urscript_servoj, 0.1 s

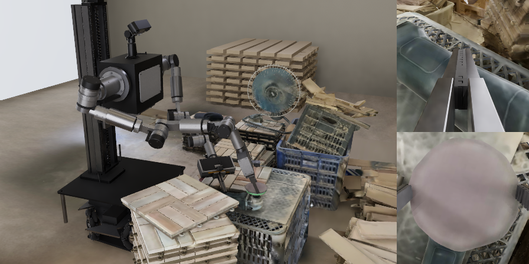R joints 160 -105 -66 -29 -20 73 -17, 652 -164 122, 37 14 -92, 32 -95 -2, 89. L joints -105 -115 140 -53 6 18 -1, 515 -164 73, 53 -72 -44, -81 -58 -1, 0. Camera 943 -1676 918, -32 88 -34, 94 34 0
servoj([2.7944, -1.8271, -1.1432, -0.4975, -0.3574, 1.2801, -0.2974]) # right
rq_move(10) # right
servoj([-1.8352, -2.0107, 2.4403, -0.9299, 0.1013, 0.3186, -0.0255]) # left
rq_move(255) # left

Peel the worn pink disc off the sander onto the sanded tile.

servoj([2.7964, -1.8275, -1.1420, -0.5003, -0.3560, 1.2854, -0.2965]) # right
rq_move(43) # right
servoj([-1.8347, -2.0105, 2.4393, -0.9319, 0.1014, 0.3279, -0.0274]) # left
